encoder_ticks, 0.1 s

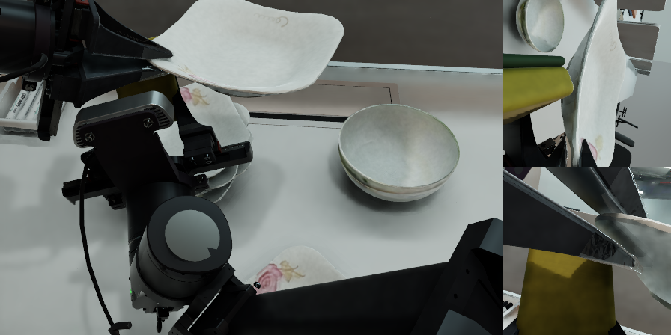R joints 61 119 70 71 44 -28, 375 100 253, 94 23 23, 19 -96 20, 47. L joints -15 84 85 -34 45 -67, 361 86 317, 37 -84 -40, 25 -32 91, 9. Camera -25 -28 609, 67 5 -74, 8 -100 0
2740,3401,2840,2852,2552,1733,47,1876,3006,3010,1658,2564,1283,9

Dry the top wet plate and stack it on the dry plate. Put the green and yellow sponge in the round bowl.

2745,3350,2746,2804,2509,1771,2,1863,2986,2954,1746,2513,1283,0
